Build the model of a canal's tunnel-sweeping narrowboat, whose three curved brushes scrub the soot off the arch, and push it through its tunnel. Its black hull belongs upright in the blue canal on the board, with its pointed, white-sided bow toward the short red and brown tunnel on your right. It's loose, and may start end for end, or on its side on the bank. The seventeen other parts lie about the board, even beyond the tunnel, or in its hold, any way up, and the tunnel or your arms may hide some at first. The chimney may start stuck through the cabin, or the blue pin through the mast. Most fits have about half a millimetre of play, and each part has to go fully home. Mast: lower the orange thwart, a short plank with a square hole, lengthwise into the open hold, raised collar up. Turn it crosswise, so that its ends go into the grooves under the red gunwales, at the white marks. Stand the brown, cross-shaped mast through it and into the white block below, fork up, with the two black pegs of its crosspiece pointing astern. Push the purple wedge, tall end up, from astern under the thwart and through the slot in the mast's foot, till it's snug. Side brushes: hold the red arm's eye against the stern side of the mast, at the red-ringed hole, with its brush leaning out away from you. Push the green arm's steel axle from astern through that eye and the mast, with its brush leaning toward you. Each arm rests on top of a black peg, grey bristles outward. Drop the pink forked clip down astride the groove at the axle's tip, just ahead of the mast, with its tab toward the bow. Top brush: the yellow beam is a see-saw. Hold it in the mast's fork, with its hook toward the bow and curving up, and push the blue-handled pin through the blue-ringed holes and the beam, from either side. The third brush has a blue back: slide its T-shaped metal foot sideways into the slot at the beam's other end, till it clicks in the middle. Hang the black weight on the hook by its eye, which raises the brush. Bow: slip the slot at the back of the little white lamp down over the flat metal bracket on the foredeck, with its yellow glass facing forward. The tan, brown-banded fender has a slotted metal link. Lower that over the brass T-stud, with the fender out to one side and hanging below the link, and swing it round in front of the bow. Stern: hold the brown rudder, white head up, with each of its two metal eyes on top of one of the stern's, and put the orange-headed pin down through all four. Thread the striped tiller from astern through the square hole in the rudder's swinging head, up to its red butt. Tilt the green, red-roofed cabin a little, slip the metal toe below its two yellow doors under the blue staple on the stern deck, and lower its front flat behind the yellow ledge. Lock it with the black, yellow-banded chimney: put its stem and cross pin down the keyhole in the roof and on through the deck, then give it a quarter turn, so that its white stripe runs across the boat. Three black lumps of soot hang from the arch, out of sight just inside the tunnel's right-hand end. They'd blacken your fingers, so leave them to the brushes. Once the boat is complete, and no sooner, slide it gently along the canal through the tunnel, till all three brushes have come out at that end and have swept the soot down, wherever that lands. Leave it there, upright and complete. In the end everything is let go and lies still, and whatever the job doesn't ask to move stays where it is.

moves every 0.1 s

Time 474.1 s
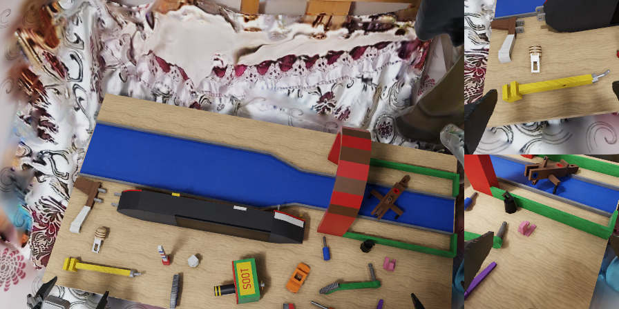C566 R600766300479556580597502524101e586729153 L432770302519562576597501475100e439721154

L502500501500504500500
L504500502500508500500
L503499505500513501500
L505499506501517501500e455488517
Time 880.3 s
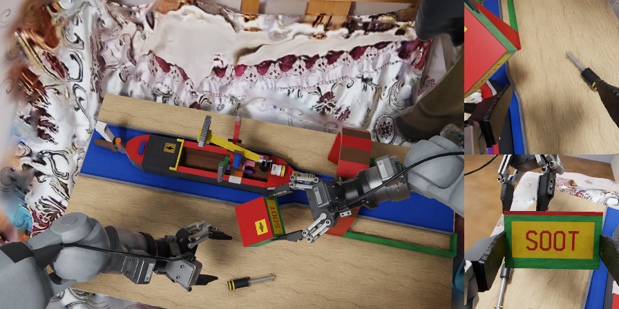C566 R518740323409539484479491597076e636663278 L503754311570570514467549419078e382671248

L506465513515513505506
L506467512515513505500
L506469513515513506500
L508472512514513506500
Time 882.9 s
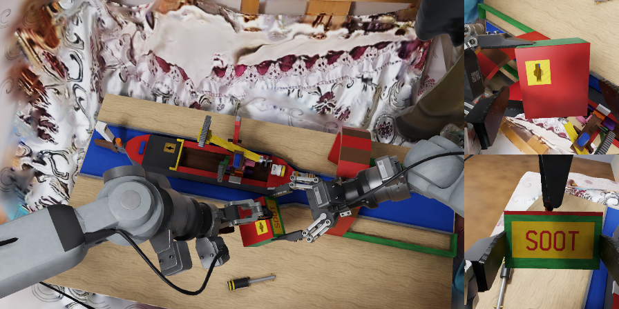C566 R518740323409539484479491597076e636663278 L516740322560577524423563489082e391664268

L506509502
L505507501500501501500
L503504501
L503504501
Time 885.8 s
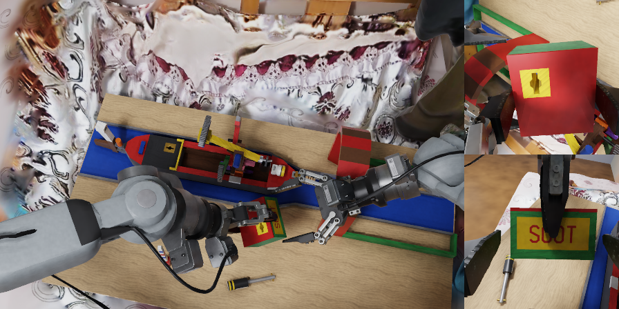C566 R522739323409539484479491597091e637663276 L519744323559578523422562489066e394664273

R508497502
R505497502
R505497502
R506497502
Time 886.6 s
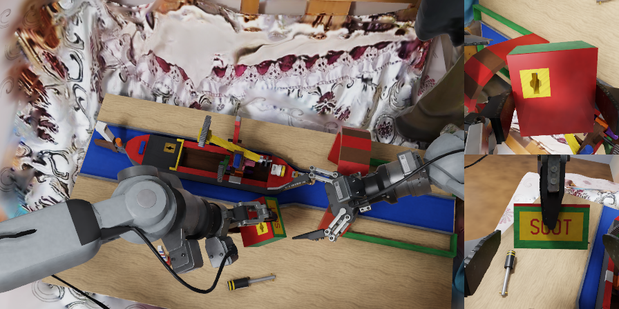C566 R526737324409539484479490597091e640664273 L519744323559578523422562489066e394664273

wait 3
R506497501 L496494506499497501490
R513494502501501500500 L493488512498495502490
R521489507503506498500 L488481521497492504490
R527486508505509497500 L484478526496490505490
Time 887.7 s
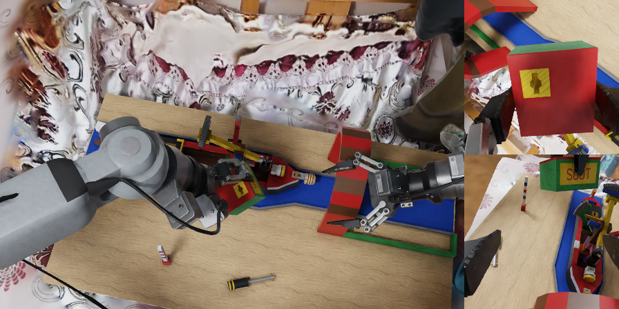C566 R544729330411546505496482598091e650663253 L507733338544586525422551464066e396658274

R525478513506509498500 L479487526496490504490
R525476514507509497500 L477488529496489504490
R525477513506509497500 L477489528495489504490
R524477513506509498500 L476492527495489504490
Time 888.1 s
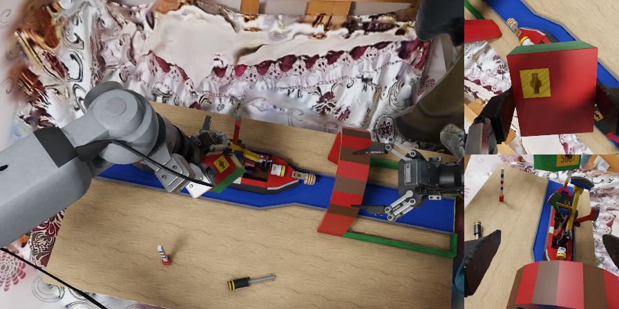C566 R554721336415548520508474596091e655666241 L498729348535590525425543449066e398656276

R525477515507509497500 L476495527495489504490e506502508
R524477515507509497500 L476498526495489504490e506504509
R523476515507510497500 L477501526494489503490
R524478514507511496500 L475504526493488503490
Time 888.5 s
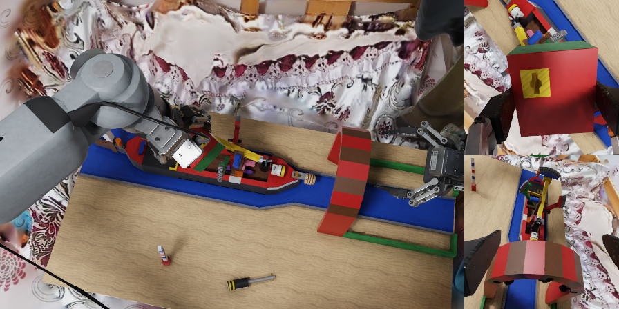C566 R565713343421550536520465591091e657670232 L488729357527594522432535436066e401656279

R520480511506508497500 L477505522494489503490
R513484507505506498500 L477511521494489503490
R511489506505506498500 L476515521493488504490
R507492504504505499500 L479514517494489503490
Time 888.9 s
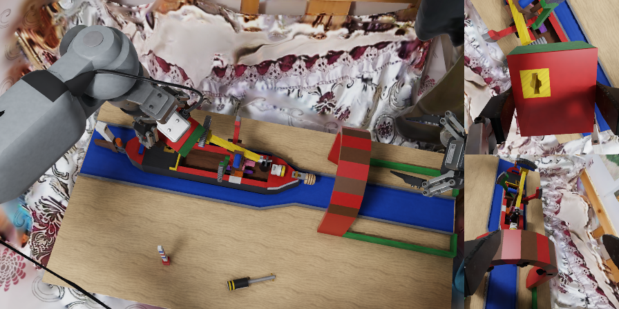C566 R571708346427549547528458586091e657673226 L478732366519597517441526423066e405655284

R502495501 L482518516494489502490
R499498500 L481524516492488503490e515498514
L484522512493490503490e515496512
L485524511494490503490
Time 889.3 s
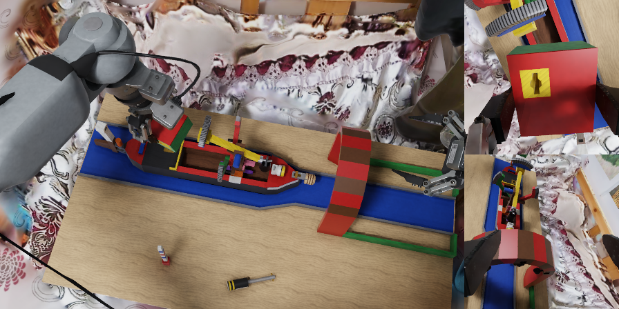C566 R572707346428549549529457586091e657674225 L472740371514598511452517414066e410656289

L487529511494488502490
L489530507494489502490
L492532504494490501490
L496533504494490501490
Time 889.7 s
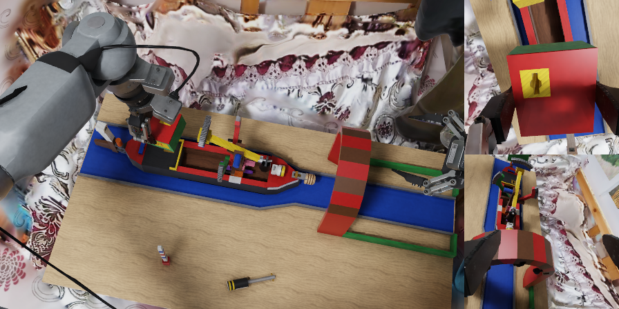C566 R572707346428549549529457586091e657674225 L469751374511599506466509406066e414659293

L496536501494490501490e514510513
L498524500496494501490e511504508
L497519500497495501490
L500518499497495500490
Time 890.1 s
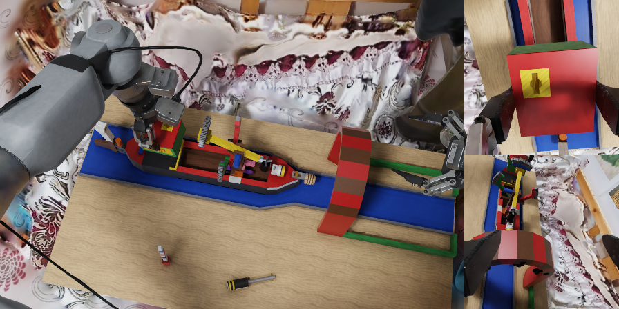C566 R572707346428549549529457586091e657674225 L469760375511599502475504403066e418662296

L500519498497496501490
L501516498497497501490
L501512499498497500490
L499509499
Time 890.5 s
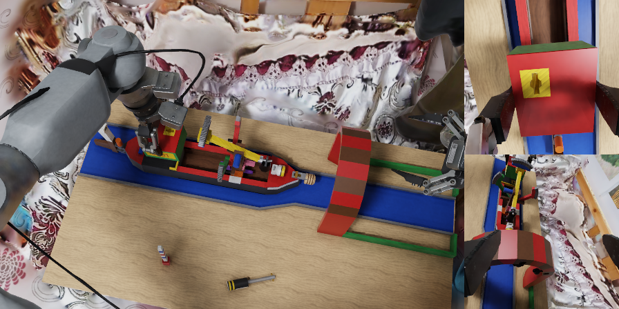C566 R572707346428549549529457586091e657674225 L469765375510600499478501402066e420664298

L499508499
L499508499e504497502
L499508498499499500490e505496502
L497507499
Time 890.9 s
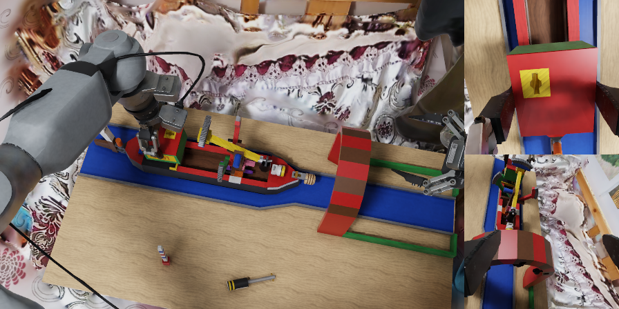C566 R572707346428549549529457586091e657674225 L469768375510599499479501402066e420664299

L498506500
L499505499
L499504498
L499502499
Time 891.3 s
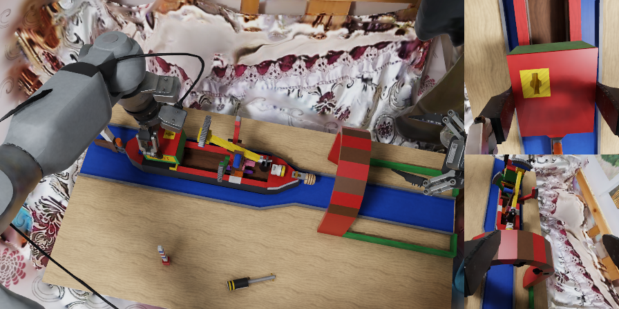C566 R572707346428549549529457586091e657674225 L468769375510599499480501402066e421664299

L499502499
hold
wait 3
L500503500
L500506500499499500490
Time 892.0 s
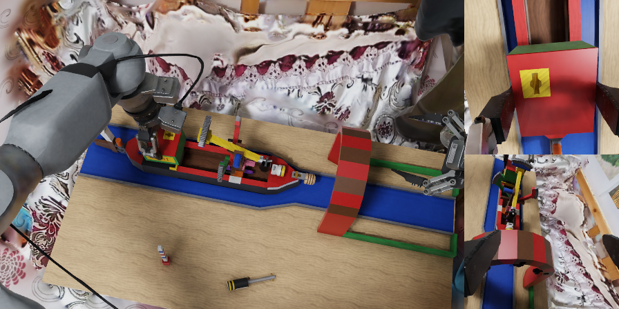C566 R572707346428549549529457586091e657674225 L468770375510599498480501402066e421665299

L500508500
L500508500500500501490
L499507500
L500505500
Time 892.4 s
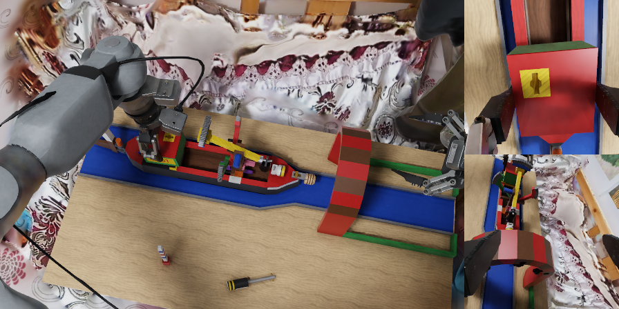C566 R572707346428549549529457586091e657674225 L468773375509600498480500402066e421666300

L499503500
L498501500
L496500501
L494500502500500501490
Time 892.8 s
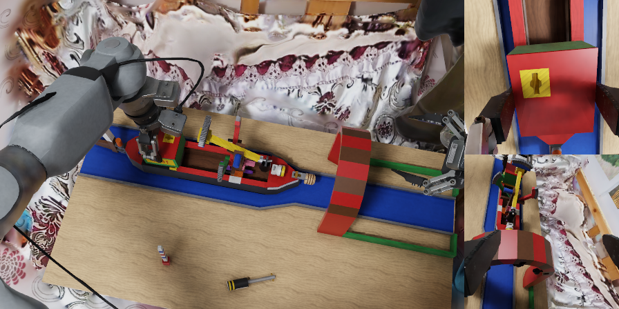C566 R572707346428549549529457586091e657674225 L467773375509600498480500402066e421666300

L493500502e503494501
L493500502500500502490e503494501
L495500502
L498499501
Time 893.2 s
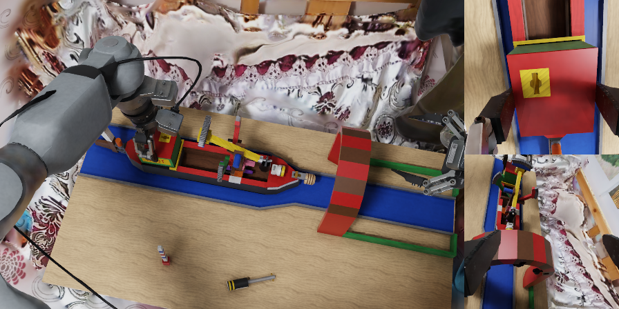C566 R572707346428549549529457586091e657674225 L465774375508600498480499402066e422665300

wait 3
L499498500
L499499499501501502490
L500500499501501504490
hold
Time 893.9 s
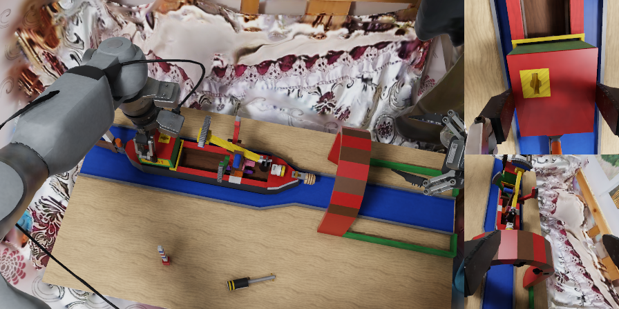C566 R572707346428549549529457586091e657674225 L465774375505600498480499402066e423664300

L501500501
hold
L501500501500499501490
hold
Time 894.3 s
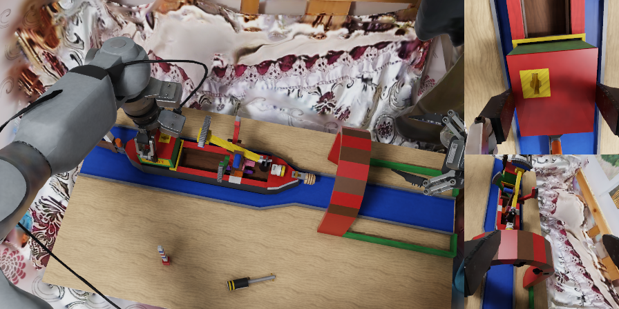C566 R572707346428549549529457586091e657674225 L465774375503600498480499402066e423664300

L501500501
hold
L501500502501499501490
L501501501501499502490e506493502
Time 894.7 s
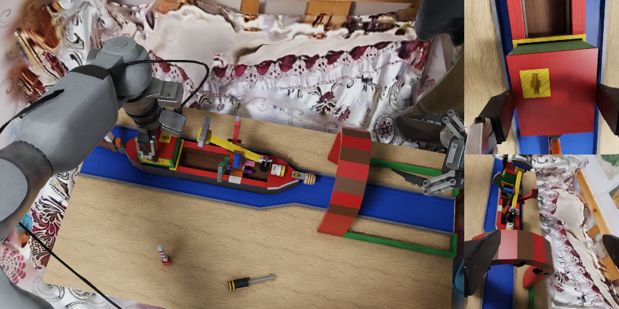C566 R572707346428549549529457586091e657674225 L465774375503600499481499402066e424664301

L501501500501500504490e508492502
L501501500501501504490
L502501500501501503490
hold
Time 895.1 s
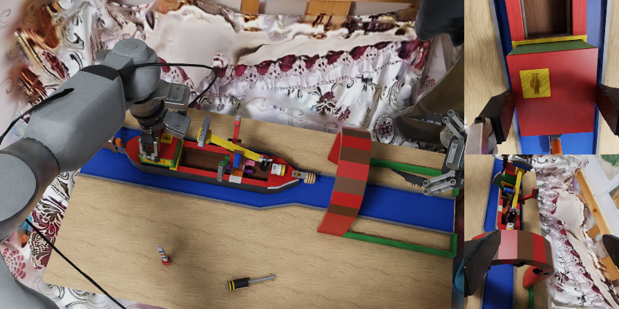C566 R572707346428549549529457586091e657674225 L466775375498600500480499402066e426662301

L502500500
hold
hold
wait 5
L500500500500500500516
